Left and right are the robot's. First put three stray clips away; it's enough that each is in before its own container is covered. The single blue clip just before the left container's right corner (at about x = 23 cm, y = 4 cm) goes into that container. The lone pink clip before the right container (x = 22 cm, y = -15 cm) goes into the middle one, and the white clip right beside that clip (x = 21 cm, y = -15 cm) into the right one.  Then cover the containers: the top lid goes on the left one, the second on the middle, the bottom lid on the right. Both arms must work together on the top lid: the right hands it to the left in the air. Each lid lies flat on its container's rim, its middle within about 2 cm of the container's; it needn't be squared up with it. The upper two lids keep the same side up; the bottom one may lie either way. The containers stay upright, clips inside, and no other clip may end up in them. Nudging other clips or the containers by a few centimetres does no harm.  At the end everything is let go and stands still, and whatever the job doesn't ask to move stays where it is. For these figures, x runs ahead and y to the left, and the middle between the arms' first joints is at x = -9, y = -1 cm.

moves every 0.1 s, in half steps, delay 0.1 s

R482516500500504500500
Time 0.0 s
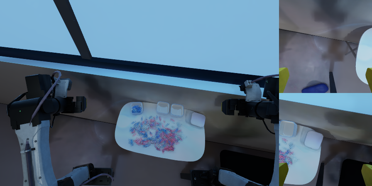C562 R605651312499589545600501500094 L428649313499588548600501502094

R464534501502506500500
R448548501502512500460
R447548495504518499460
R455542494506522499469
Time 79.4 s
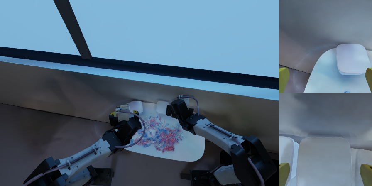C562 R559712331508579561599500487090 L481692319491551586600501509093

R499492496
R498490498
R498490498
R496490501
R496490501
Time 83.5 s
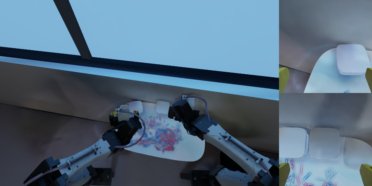C562 R558691322508579561599500487090 L481692319491551586600501509093

done
